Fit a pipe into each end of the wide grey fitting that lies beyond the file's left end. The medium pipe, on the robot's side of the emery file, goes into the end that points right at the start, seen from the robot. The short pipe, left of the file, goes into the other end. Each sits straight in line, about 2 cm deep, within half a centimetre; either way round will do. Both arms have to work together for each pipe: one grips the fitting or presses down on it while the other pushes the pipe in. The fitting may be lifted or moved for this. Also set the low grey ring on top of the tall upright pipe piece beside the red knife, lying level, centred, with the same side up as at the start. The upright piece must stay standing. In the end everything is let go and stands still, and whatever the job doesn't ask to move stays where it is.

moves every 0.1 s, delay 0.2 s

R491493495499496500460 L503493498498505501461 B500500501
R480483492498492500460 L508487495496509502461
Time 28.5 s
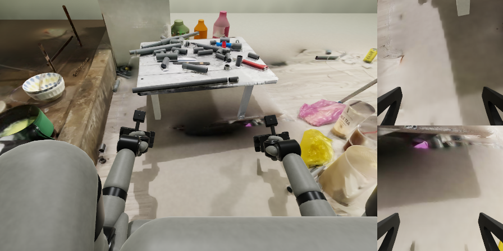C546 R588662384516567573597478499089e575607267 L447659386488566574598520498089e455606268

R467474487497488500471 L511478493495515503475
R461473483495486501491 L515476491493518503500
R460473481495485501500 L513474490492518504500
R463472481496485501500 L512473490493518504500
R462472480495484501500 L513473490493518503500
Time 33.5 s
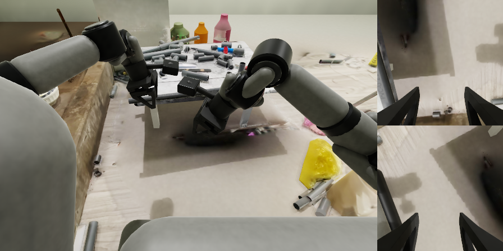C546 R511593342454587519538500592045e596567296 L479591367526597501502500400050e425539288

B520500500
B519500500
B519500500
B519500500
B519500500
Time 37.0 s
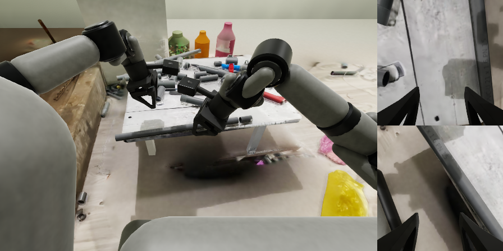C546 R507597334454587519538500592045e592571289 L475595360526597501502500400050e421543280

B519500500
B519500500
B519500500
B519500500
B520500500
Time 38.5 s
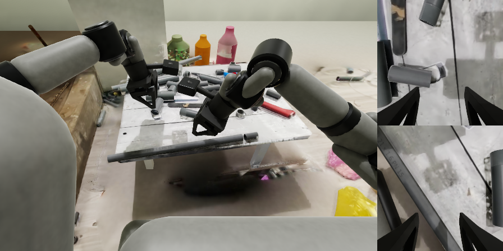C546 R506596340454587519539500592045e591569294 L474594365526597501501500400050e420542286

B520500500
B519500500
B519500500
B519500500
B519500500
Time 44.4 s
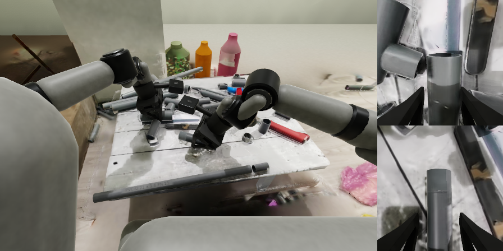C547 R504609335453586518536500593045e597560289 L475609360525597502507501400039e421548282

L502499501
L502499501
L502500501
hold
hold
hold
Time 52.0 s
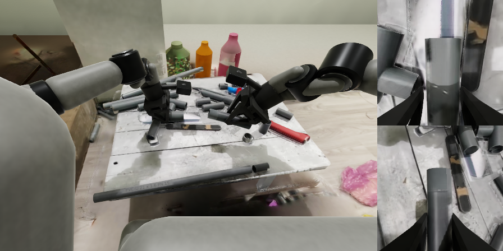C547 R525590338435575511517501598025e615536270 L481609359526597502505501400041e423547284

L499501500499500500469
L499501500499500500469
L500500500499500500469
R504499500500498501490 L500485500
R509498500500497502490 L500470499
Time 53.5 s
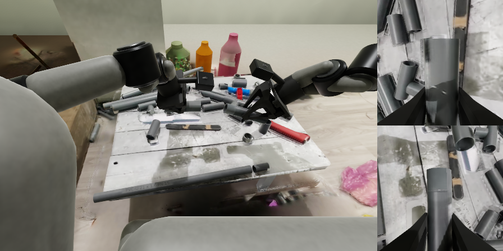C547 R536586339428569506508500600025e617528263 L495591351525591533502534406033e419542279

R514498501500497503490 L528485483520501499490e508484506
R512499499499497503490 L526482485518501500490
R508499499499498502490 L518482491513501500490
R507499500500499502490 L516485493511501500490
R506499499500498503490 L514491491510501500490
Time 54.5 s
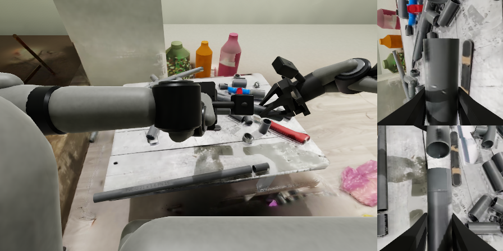C547 R546585340425566501501499600025e618526260 L511583341525568569500571429033e425537284

R489498499500499500490 L500496502
R490499500 L501497502
R488498499
R490498500 Le502486499
R492498500 Le502483498
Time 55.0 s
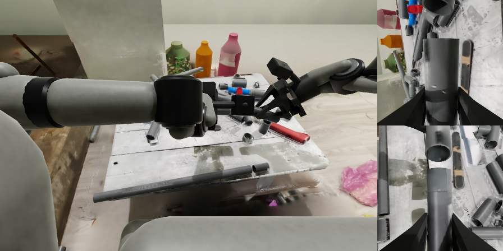C547 R543585339425566500501501600025e618527261 L512583341525568569500571430033e426533284

R494498500 L499496503
R495499500
R496499500
R496499500
R497499500 L499502500
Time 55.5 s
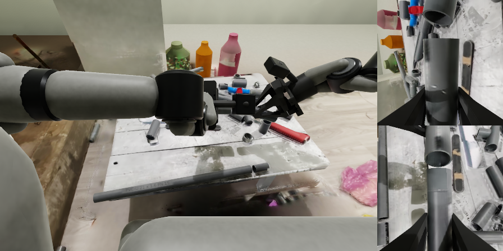C547 R542585340425566500501501600025e618528261 L512582341525568569500571430033e427530284

hold
hold
hold
hold
hold
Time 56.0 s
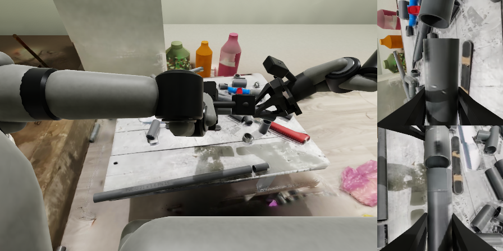C547 R541584340425566500500500600025e618528262 L512582341525568569500571429033e427530284

R494501497
R489502496500500501490
R487501496
R490501499
R493502499
R494503499500499500490
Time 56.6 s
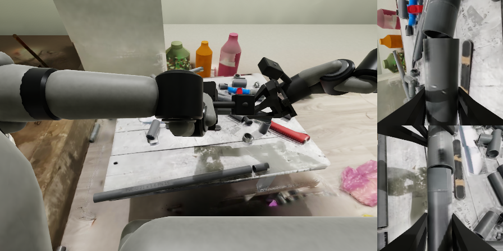C547 R538585339424565500501500600025e618529262 L512582341525568569500571429033e427530284

R495504498500499499490
R495505498
R497503499499500497490
R500502499499500493490
R500499499500499490490
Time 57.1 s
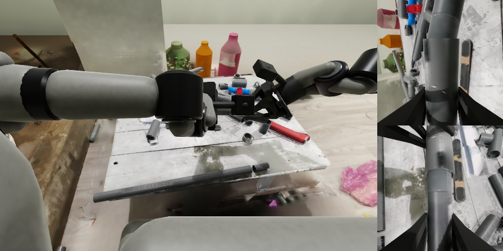C547 R536586339426567501501500600025e617530264 L511583341525569568500571429033e427530284

R499496499499499488490
R498495499499499489490
R496495499500499492490
R494496499499499495490
R493496499e495494506
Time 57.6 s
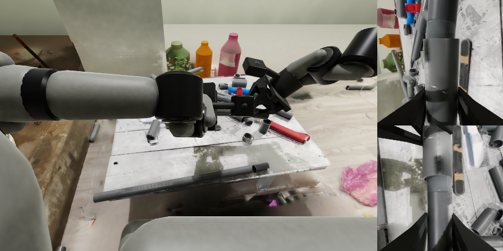C547 R535585340438578501501500600025e616529267 L511583341524569568500570429033e427530284

R496498499e497494502
R500498502
hold
hold
hold
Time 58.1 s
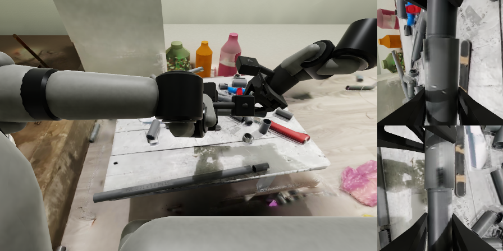C547 R533584339441581500500500600025e614527269 L512583340525569568500570429033e427530284

hold
hold
hold
hold
R500500499500500500527
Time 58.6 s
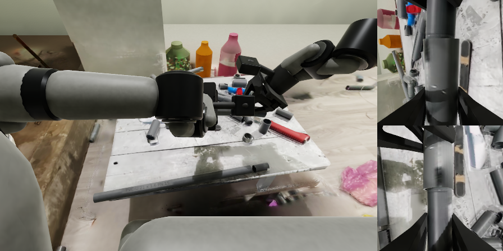C547 R533584339441581500500500600025e614527269 L512583341525569568500571429033e427530284

R501500499500500500527
R500500499500500500525
R500500499500500500506
hold
hold
hold
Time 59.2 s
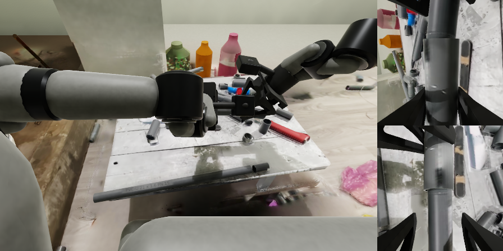C547 R533583339441580500500500600050e614527269 L512583341525569568500571429033e427530284

R491500500
R483500500
R484499501
R485499500501500501500
R487500500
R485500499
R487499499
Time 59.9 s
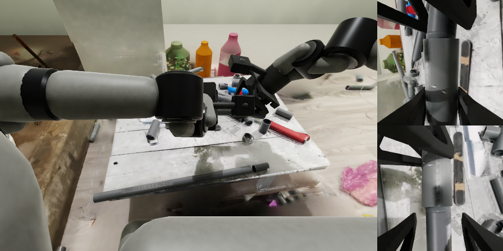C547 R528584340440580500501501600050e613529272 L512583341525569568500571429033e427530284

R490499500
R491499500501500501500
R492500500e496496504
R492500500e496496504
R492498502
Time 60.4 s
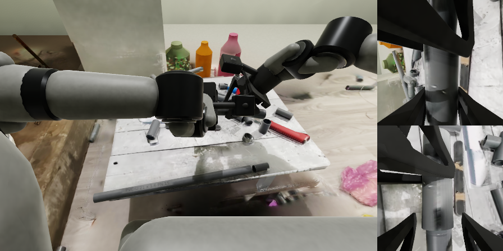C547 R523583339439580500501501600050e611531275 L512583341525569568500571429033e427530284

R496498504
R499500503
R501500503
R501500503
R501500503
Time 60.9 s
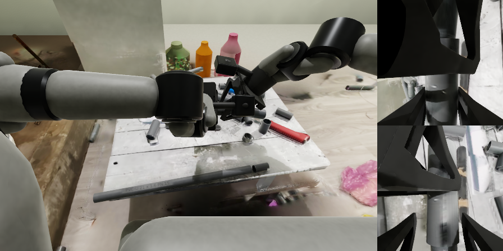C547 R520583338439579499500501600050e610530276 L512583341525569568500571429033e427530284

R501500503
R501500503
hold
hold
hold
R500500500500500500460
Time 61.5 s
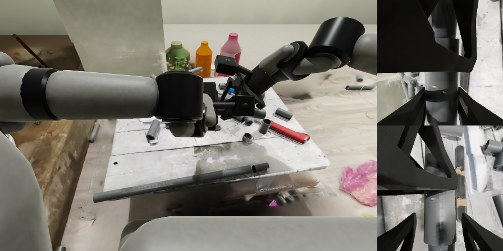C547 R520583339439579500500500600050e610530276 L512583341525569568500571429033e427530284

R500500500500500500460
R500500500500500500462
R500500499499500500468
R500500499499500500468
R500500499499500500468
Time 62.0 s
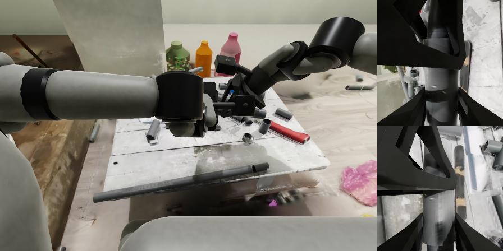C547 R520583339439579500501500600032e610530276 L512583341525569568500571429033e427530284

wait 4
L500500500500500500516
L500500500500500500516
L500500500500500500515
hold
hold
hold
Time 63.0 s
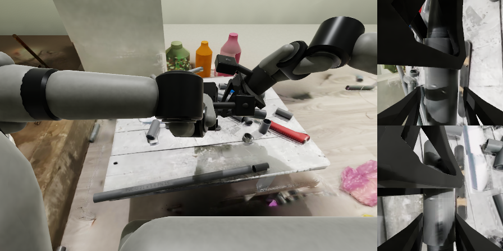C547 R520583339439579500501501600032e610530276 L512583341525569568500571429047e426529283

hold
L487494494
L475489489
L465487487499503502500
L462491488497506504500e484449438
L469490495499504504500
L478494503500508506500
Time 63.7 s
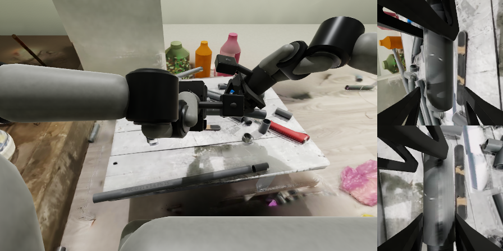C547 R520583339439579500501501600032e610530276 L504580336528570566497569428047e421520272

L485504504496514507500
L481508505494515509500e503482477
L483507507495515509500e506484485
L486505508496515509500
L490505507496516508500
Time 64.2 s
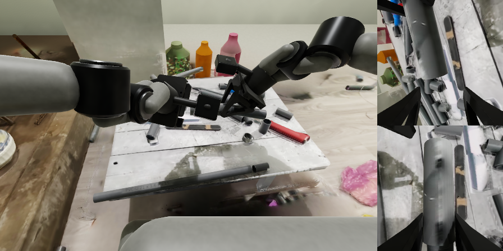C547 R520583339439579500501501600032e610530276 L495580336534577554474563427047e419508256

L490508505494517508500
L490507507495517509500
L490508507495516509500
L491510505494516508500
L490510506494517508500
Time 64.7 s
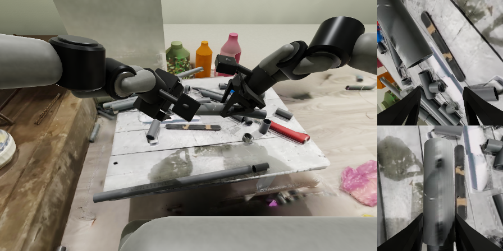C547 R520583339439579500501501600032e610530276 L490582339535586538445552434047e421506256

L490510505494517508500
L491510505494516508500
L491509505494517508500
L491509506495517508500
L490510506495517509500
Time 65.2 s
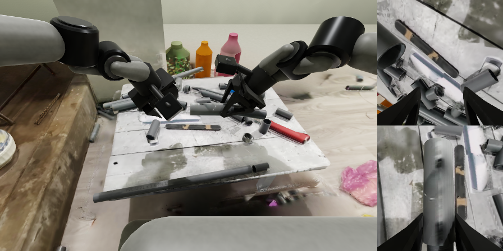C547 R520583339439579500501501600032e610530276 L485586342532593519422537450047e422508264

L491511505494517509500
L491510505494516508500
L492510505494517508500
L491510505494517508500
L492509506494517508500
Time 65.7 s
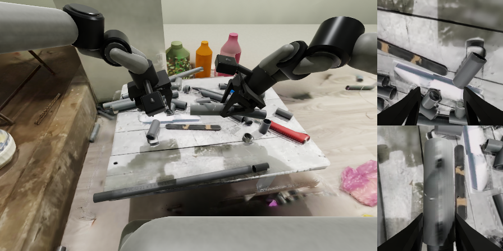C547 R520583339439579500501501600032e610530276 L479589345521598502406521473047e426513276

L492509505495516508500
L496507504497510505500
L497506503497509504500
L495505503497509505500
L495506504497510505500
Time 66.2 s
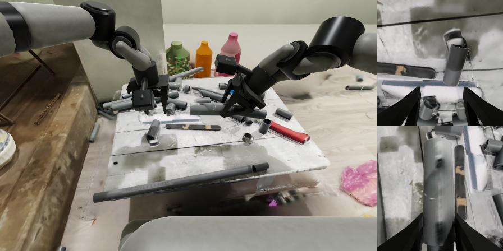C547 R520583339439579500501501600032e610530276 L476592347510599491401509495047e432517285

L498505502498508504500
L497505503498507504500
L495505503497509504500
L496504504498507503500
L500503502499503502500
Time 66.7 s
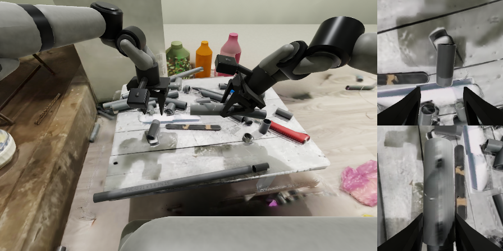C547 R520583339439579500501501600032e610530276 L473594348500599485401501511047e438520291

hold
hold
hold
hold
hold
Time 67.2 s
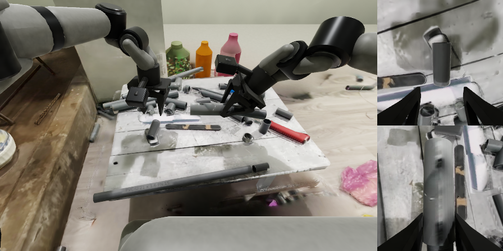C547 R520583339439579500501501600032e610530276 L473595349497599484401500515047e440521293

hold
hold
L499513498
L498523496
L499523494
L500519497
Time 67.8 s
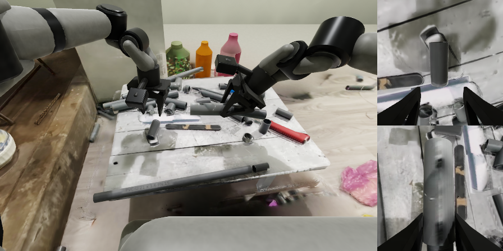C547 R520583339439579500501501600032e610530276 L472597349495599484401498516047e440522294

L501514501
L502513501
L501513499
L501510500
L502508501
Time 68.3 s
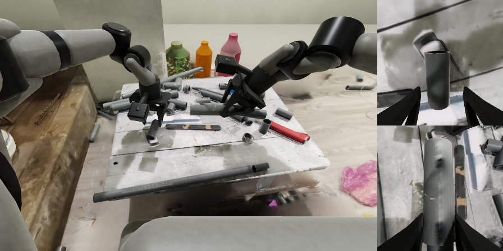C547 R520583339439579500501501600032e610530276 L471606348495598483401498516047e438528294

L502507501
L502508501
L503507501
L503505501
L503502501
